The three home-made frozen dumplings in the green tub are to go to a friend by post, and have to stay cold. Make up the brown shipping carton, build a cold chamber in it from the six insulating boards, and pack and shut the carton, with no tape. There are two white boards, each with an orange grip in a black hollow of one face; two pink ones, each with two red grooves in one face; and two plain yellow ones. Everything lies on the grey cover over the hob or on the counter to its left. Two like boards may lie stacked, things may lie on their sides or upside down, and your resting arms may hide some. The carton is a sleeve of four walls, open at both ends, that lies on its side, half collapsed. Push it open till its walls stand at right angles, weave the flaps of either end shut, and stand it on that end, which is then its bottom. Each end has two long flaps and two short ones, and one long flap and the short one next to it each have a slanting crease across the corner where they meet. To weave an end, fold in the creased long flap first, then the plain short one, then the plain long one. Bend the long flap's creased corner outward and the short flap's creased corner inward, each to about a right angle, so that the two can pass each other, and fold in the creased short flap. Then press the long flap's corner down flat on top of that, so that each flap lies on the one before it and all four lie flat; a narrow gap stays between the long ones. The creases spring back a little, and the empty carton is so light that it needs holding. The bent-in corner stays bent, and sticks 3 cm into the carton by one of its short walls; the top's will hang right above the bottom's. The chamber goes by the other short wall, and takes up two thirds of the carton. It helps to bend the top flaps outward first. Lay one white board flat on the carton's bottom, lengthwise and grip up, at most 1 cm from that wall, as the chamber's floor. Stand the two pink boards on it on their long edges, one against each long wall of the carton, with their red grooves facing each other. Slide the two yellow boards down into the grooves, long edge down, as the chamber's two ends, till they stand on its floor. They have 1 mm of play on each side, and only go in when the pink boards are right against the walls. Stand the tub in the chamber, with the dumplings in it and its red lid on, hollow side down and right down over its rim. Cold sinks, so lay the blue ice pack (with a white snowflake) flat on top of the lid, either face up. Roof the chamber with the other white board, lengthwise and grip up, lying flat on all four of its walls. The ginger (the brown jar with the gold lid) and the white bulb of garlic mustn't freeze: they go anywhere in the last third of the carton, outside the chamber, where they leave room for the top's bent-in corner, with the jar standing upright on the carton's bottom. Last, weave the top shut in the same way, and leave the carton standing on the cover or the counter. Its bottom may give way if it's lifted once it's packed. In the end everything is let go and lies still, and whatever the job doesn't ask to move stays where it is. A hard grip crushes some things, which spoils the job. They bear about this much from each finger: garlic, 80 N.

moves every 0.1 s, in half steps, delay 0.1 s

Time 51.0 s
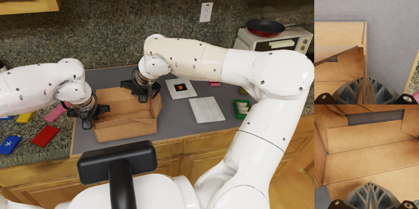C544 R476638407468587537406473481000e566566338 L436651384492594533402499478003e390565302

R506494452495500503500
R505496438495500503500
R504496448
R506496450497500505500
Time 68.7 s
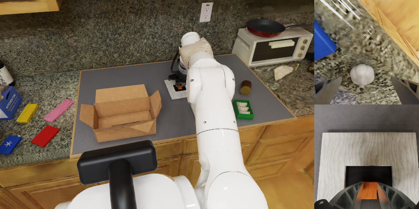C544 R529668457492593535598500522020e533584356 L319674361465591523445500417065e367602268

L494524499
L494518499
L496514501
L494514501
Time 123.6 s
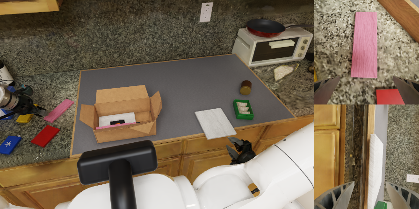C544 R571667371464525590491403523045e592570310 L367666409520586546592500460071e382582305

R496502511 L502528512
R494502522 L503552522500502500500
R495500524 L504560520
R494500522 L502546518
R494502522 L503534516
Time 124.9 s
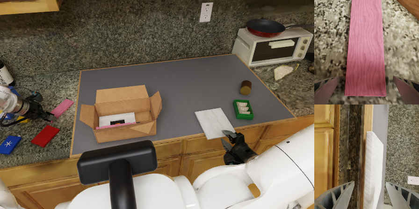C544 R568668380463525590490403523045e592571310 L369681415521587546591500459071e385591313

R498500511
R499500504
hold
hold
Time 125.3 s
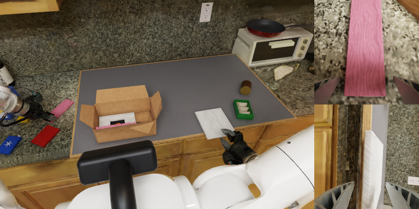C544 R567668382463525590491403523045e592571309 L369681415521586546591500458071e385591313

hold
L500504500
L500508500
L500510500
L500514498
L498512500
L498512500
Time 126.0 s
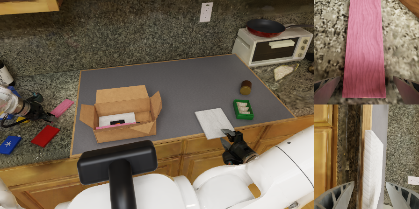C544 R567668382463525590491403523045e592571309 L369682415521586546591500458071e385592313

L498512500
L500500500
L500500500
L500500500
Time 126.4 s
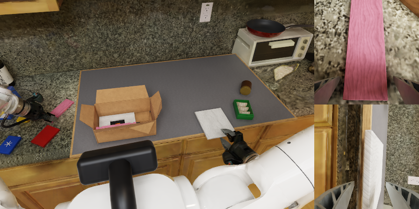C544 R567668382463525590491403523045e592571309 L369683416521586546591500459071e385593314

hold
hold
hold
R500500500502500500460 L498500498500500500460
R500500500502500500460 L498500500502500500460
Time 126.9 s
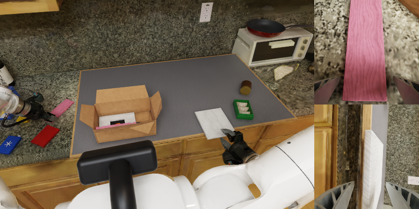C544 R567668382464525590491403523038e592571309 L369682416521586546591500458065e385593314

R500500500500500502470 L498500500500500500460
R502498500500500500488 L498500498500500500460
R502500500500500500488 L498500500500500500460
R500500500500500500488 L500500500500500500460
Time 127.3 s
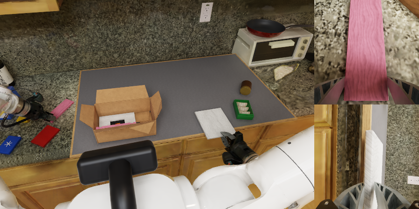C544 R567668382464524590491403523014e593571309 L369682416521586546591500458052e385593314

hold
hold
R499454504498500502490
R496408509497502505490
R487410533491502514490
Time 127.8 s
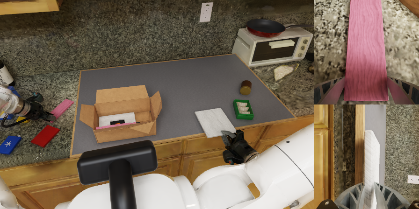C544 R567663382463525590494403524012e590567309 L369682416521586546591500458052e385593314

R478438552484502524491
R474456561483504528491
R473462559481504528491
R473464555482504530491
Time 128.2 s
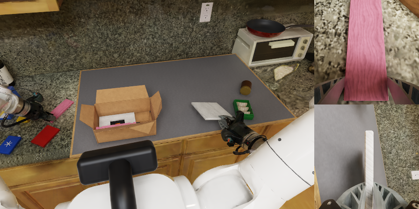C544 R562652392461528588513408536010e580555308 L369682416521586546591500458052e385593314

R479464555481506528491
R480468551481508528491
R481470547481508528491
R481474545479510529491
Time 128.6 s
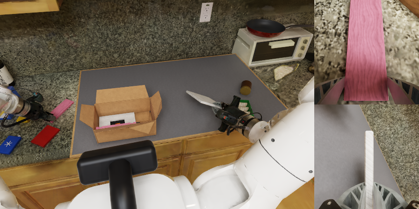C544 R557645403459531586537420547010e573550309 L369682416521586546591500458052e385593314

R481474545479510527491
R480476543479510527491e487488488
R480476543481510526491e516496468
R480466541484512532491
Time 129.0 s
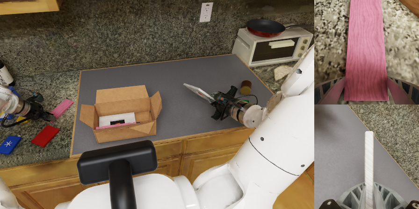C544 R554641411459537583556438555010e567546311 L369682416521586546591500458052e385593314

R485474534484514532491
R489480527484514532491e539514471
R488484521484514532492e543518471
R488482521485516536492
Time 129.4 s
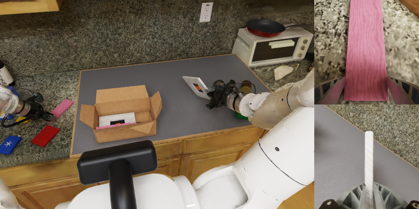C544 R551638417460539583573459555010e571548306 L369682416521586546591500458052e385593314

R488484519485514534492
R490486519485514534492
R488486519487516533492
R491488514487516533492
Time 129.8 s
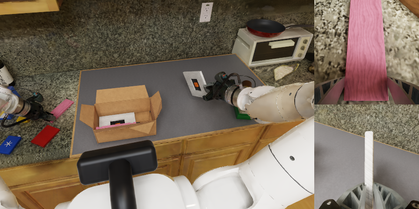C544 R550636421460540583586485549010e577551303 L369682416521586546591500458052e385593314

R491492508485514534492
R498496498485512534492
R500500492487510535492
R505504487487512535492
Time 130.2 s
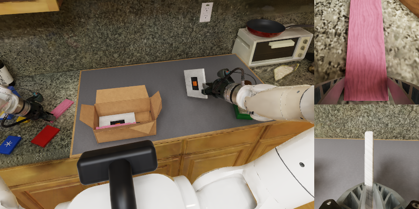C544 R549636421459540582591511540010e582554300 L369682416521586546591500458052e385593314

R505504485487512535492
R503502483487512535492
R503504483487512535491
R502506479487510535491
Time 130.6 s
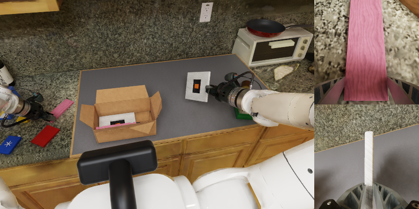C544 R551637418457539582588537529010e586558297 L369682416521586546591500458052e385593314

R503510477485508538491
R508516468485506538491
R515518462487504537491
R516520460487502537492
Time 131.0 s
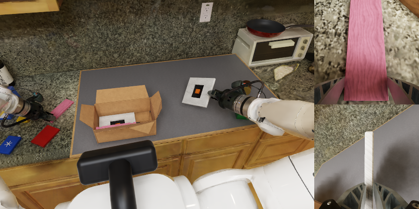C544 R553641412452536580577561518010e590561294 L369682416521586546591500458052e385593314

R518520459487502537492
R518522459485502536491
R518524457485502536492
R519524455485500536491
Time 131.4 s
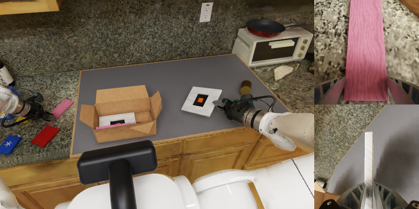C544 R557646402444532577558581509010e592565293 L369682416521586546591500458052e385593314

R523528452483496536491
R525530452483494534492
R524536448482492532491
R522538446482490532492e514536536
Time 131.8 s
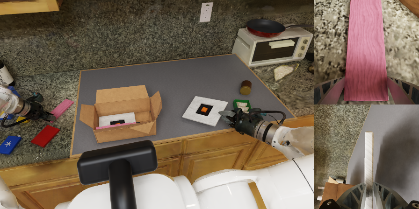C544 R562651392435526571536593499010e595570295 L369682416521586546591500458052e385593314

R521536453484492530492e512536538
R516530468486496519491
R510532481490498512491
R508530488496498509491
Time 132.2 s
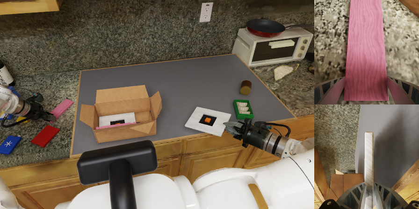C544 R565657384427521566520598491010e598577300 L369682416521586546591500458052e385593314

R505532487496498509491
R502524491496498509491
R501522496
R502522498
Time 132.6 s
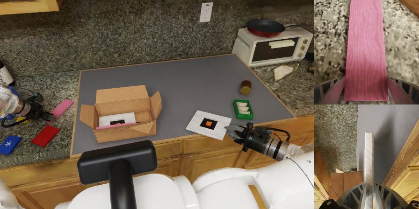C544 R567661382426518564514598489010e600582301 L369682416521586546591500458052e385593314

R502524498
R502524498
R500524498
R500524498e500512512
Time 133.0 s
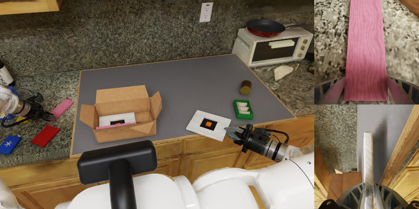C544 R567664383425517564513599489011e601585302 L369682416521586546591500458052e385593314

R499522496e499508513
R500518492
R500514492
R501512494
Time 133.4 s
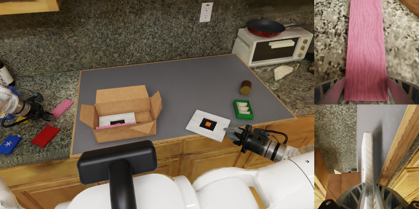C544 R567665383425517564513599490011e601586303 L369682416521586546591500458052e385593314

R501512494
R501512494
R501510494
R501508496
R501508496
R499508496
R499506496
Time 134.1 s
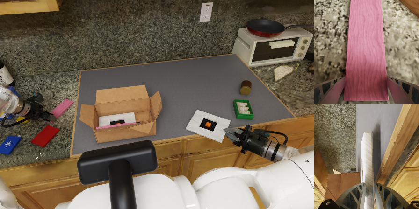C544 R567666383425517564513599489012e601586303 L369682416521586546591500458052e385593314

R500504498
R500504498
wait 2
R500502498500500500532
R500502498500500500532
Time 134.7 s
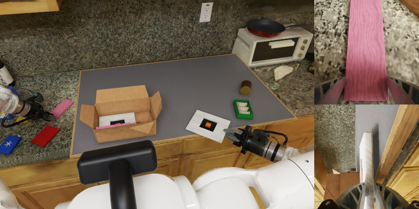C544 R567667382425518564514598488015e601586303 L369682416521586546591500458052e385593314

R499492504502500502524
R499488506502500502505
R520486488
R539484469
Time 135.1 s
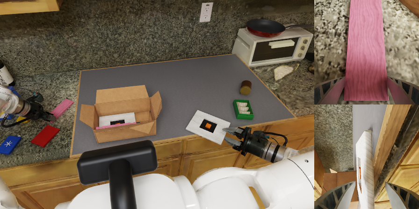C544 R568667381425518564514598488042e601586303 L369682416521586546591500458052e385593314

R532464477501500496500
R511436496
R501418504504498497500
R502442502
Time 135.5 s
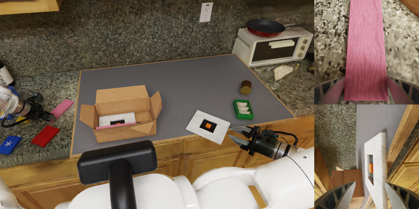C544 R572659378425519564515598488042e599580303 L369682416521586546591500458052e385593314

R488458513511496483500
R470462523517492472500
R464460532520490467500
R465472530520490467500
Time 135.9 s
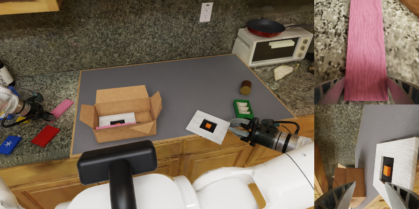C544 R568651381425524562528596497042e595571301 L369682416521586546591500458052e385593314

R463478528520490467500
R463480528520490467500e482470483
R463480528522490467500e482470483
R461478529522490469500
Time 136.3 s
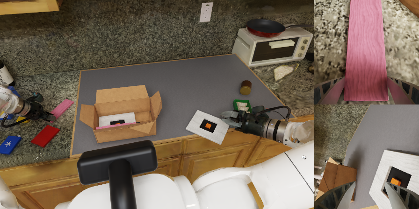C544 R561648387428532561550586513042e591564299 L369682416521586546591500458052e385593314

R461480527520488467500
R463482526520488467500
R463482526520490467500
R463484526518490468500
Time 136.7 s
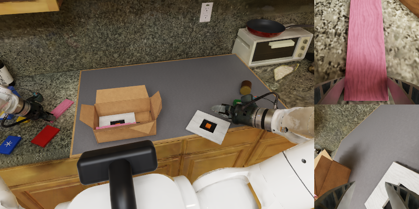C544 R554645393432540561566569529042e587559298 L369682416521586546591500458052e385593314

R463482526520490467500
R465484526520490467500
R462486524518490468500
R463486526517490466500
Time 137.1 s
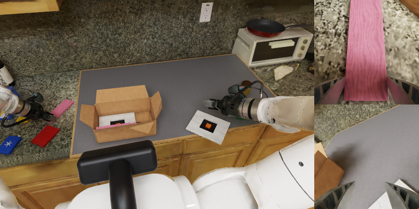C544 R546642399438546563577547542042e582553297 L369682416521586546591500458052e385593314

R462488524519488465500
R464488522520488467500
R463488520518488468500
R461488518518488468500
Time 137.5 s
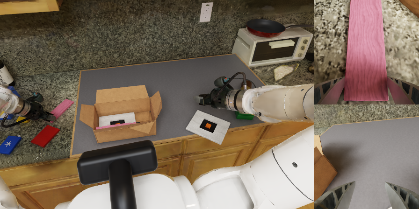C544 R539639405444550566582521553042e575549298 L369682416521586546591500458052e385593314

R461486516520486467500
R462488514520486469500
R461486510520486469500
R458488507520484469500
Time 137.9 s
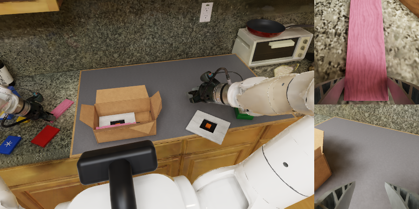C544 R531635409449552569578495562042e568544299 L369682416521586546591500458052e385592314

R464488503517484474500 L504470499
R472492502514486479500 L508440498
R474490501512488481500 L507418503504502497490
R482496500508492488500 L500446502
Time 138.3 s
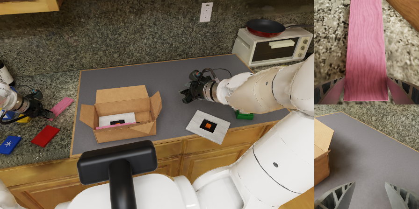C544 R524632411450551570569474568042e561541300 L371676415522586546591499458052e385589313

R481494498508492488500 L511454496502502498490
R477492499511490485500 L525446491499502494490
R471490498515486483500 L536426495500504492490
R483496497508490488500 L522452497
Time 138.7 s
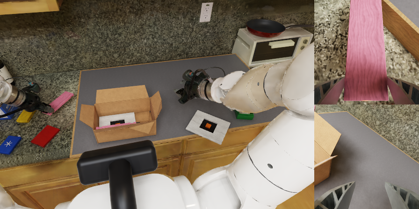C544 R520630411450550571561463570042e557539300 L375665414526586545590496456052e385584310

R480496494508490488500 L522454496501504496490e492490483
R474490495511488485500 L529446490499504494490e492488481
R470488494513486483500 L540426498502506491490
R483494495508490488500 L529448500503504495490
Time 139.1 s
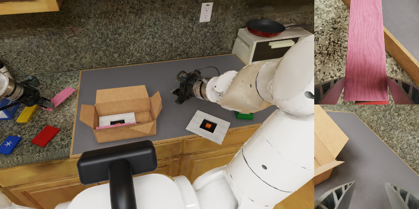C544 R515628411449549571552452571042e553538300 L380656412530585543588492454052e384580307

R482494493508490488500 L528456496501504496490
R476490491512486487500 L541448489500506492490
R469486490513484485500 L545434491502506489490
R480492494508490490500 L530456496501504494490
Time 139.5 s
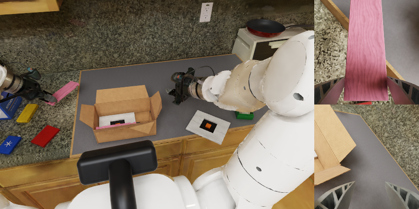C544 R511627409447549569541443571042e549537299 L387646410536584542586488451052e385576305

R480490492508488490500 L532460495501504494490
R475488489512486487500 L545454491500506492490
R471484488513484485500 L557440488500508490490
R480490492508488490500 L538458494501506494490
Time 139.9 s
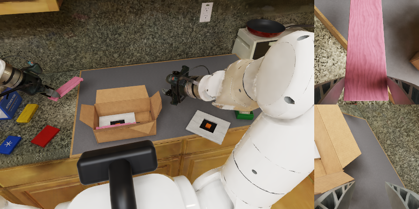C544 R506624408444548568530435570042e546536298 L394638407542582539584482448052e385573303

R480490494508488490500 L540464494501506494490e496498493
R476486491512486487500 L552462487500508490490e496498489
R471482490513484485500 L565450487501510485490
R482488492508490490500 L539466490500506492490
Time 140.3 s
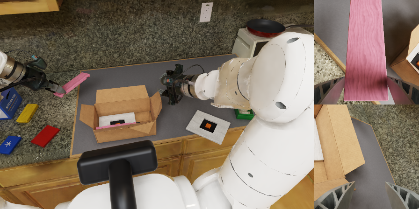C544 R501622406442548566518429568042e543535296 L404631405548580536580477444052e385572301

R480490492508488490500 L539466492500506492490
R475488489512484487500 L554462487500506488490
R471484488514482487500 L566452484501508487490
R482488493509490492500 L543466489501506494490
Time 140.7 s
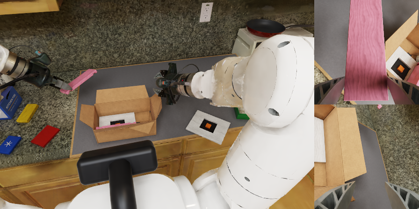C544 R497620404439548563505423564042e540535295 L414625402556576533575471441052e386570300

R480488494508490490500 L539470490500506492490
R474484491514486487500 L554466487500508488490
R471480490515482485500 L568458482499510486490
R482488493508488490500 L545472489500506492490
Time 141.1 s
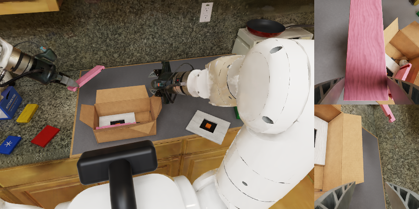C544 R492618402437548561493419558042e538534293 L423619399562572530570465438052e386569299

R481486496509490492500e504500491 L547488488500508492490
R474484491512486489500e504500489 L562496483500510488490e504494497
R469480488514482487500 L573498479499510486490e501496496
R482486493511488492500 L542502487498506492490
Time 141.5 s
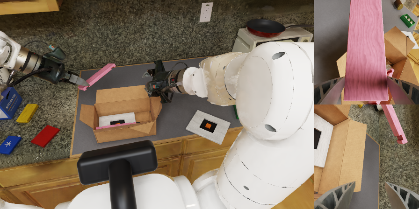C544 R487616400435549557482416551042e537534291 L435617396570567525563459434052e386568299

R482486493511490492500 L544508487500506492490
R476486491512486487500 L556514486500508488490
R473484489512484487500 L565520478497510486490
R483486495509490492500e503500493 L544512487498506490490
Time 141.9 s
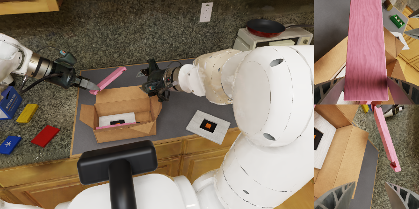C544 R483613398433550555471414543042e536534290 L445619393575563521557454432052e386569299

R476486493512486489500 L519502494
R471482490513482485500 L504498501
R471482490514484487500 L500496502e508488500
R485488495509492492500 L500496502e508486500
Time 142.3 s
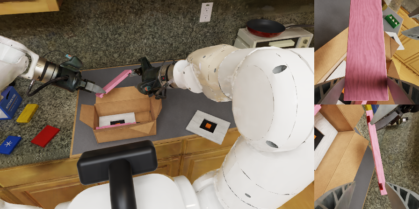C544 R478611396431551551460414532042e536534289 L449621392577560519555452431052e386570299

R487492497507492494500
R487490495507492492500 L500496502
R485490495507492492500
R487492495507492492500e505500497
